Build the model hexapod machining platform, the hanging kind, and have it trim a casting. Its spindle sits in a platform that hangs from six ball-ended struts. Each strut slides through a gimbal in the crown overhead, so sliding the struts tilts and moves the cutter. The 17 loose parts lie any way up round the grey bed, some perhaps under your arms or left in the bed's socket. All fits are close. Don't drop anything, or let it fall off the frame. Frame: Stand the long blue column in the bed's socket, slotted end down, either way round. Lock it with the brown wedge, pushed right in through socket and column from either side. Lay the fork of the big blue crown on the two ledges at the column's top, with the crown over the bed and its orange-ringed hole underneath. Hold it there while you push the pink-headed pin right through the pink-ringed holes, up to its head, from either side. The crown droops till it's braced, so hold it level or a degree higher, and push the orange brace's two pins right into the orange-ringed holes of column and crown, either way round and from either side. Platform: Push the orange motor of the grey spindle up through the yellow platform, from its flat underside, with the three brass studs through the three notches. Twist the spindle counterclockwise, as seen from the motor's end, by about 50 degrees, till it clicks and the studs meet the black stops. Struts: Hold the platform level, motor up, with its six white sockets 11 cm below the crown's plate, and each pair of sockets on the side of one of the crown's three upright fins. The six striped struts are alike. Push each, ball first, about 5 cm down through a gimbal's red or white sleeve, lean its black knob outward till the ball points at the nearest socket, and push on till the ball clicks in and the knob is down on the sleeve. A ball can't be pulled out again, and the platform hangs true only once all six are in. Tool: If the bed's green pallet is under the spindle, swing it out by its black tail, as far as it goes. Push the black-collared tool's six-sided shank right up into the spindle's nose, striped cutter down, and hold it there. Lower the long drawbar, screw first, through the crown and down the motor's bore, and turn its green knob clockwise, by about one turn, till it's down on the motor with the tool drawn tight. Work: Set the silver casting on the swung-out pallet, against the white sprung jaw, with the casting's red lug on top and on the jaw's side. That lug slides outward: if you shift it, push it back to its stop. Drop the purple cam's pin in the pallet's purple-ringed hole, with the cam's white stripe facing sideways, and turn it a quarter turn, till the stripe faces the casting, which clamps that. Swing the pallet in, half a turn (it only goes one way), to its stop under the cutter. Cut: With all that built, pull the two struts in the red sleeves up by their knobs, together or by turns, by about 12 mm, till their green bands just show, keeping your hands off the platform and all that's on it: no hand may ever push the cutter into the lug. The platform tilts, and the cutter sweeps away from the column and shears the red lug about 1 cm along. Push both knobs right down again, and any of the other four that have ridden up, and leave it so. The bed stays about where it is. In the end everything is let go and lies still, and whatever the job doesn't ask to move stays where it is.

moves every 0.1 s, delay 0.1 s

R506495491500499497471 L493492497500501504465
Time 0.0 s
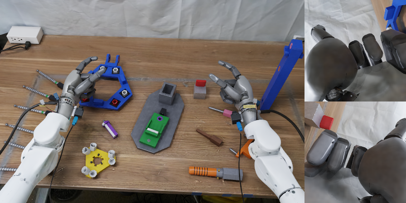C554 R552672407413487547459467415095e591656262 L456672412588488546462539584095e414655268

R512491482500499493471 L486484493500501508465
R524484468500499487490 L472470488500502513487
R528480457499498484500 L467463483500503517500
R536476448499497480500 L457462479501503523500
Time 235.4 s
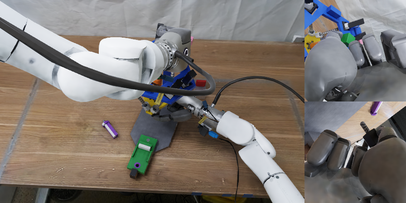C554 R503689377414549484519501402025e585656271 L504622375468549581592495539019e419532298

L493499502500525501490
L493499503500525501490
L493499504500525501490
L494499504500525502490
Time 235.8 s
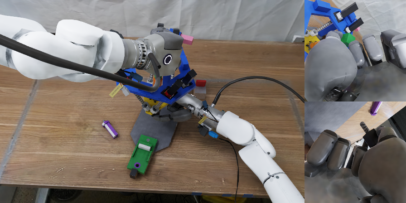C554 R503689377414549483519501402024e585656271 L504622374501548588600497500019e408533291

R500500500500500500479 L494499505500525502490
R500500500500500500480 L494499505500525501490e489516506
R501501500499500500480 L494500506500524501490e491519512
R501501501 L496499507500524501490
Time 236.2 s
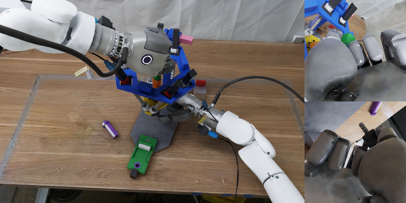C554 R503689377414549483519501402023e585656271 L503622373533549581593499462019e404537292

L498499507500514500490
L498499507
L499499504
L499499502
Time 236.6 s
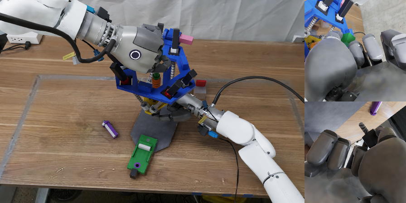C554 R503689377414548483519500402023e585656271 L503622374543549576587499451019e404540295

L499499502
L499499502
L499499502
L500499502
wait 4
L500499500501500500534
L500499500501500500534
L500500499500500500526
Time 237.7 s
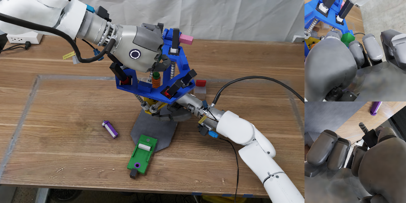C554 R503689377414549483519500402023e585656271 L503622375543548577587500451033e404540295

R499498499 L500502497
R499498499 L500502497
L501501498
hold
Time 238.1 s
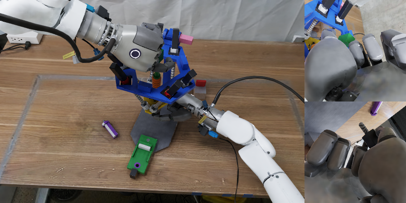C554 R503689377414549483519500402023e585656271 L503622375543548577587500451048e404540295

L500501499500490500500
L500501499500480500500
L501500494500477500500
L502500494500478500500
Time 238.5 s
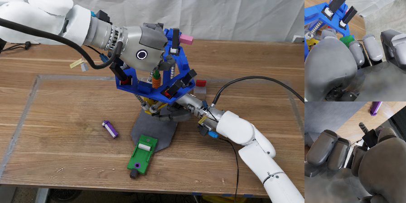C554 R503689377414549483519500402023e585656271 L502622376523548585597499474048e403538292

L503499494500478500500
L504498495501478500500e503498502
L505498494501478500500e507499508
L507500494501478499500
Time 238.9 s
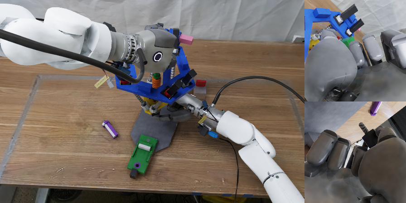C554 R503689377414549483519500402023e585656271 L501622376496548588600500505048e405536291

L507500494501479499500
L507502494500479499500
L507501495500478500500
L508500496500478500500
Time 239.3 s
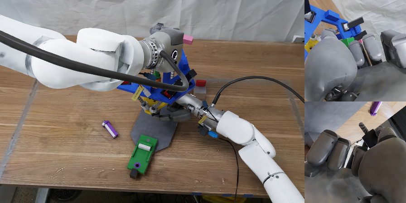C554 R503689377414549483519500402023e585656271 L500622376463547580590499543048e416535299

L509500496501479499500
L508499498501478499500
L508500498501477499500
L509499500501478498500e548509518
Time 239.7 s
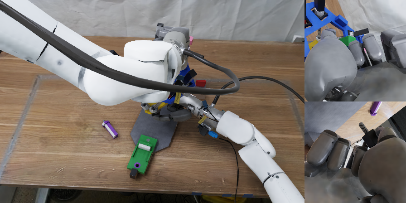C554 R503689377414549483519500402023e585656271 L501622374438546563571498570048e434535307

L508500500501478498500e548508512
L506500500501476499500
L506499501501486499500
L506499502500497499500
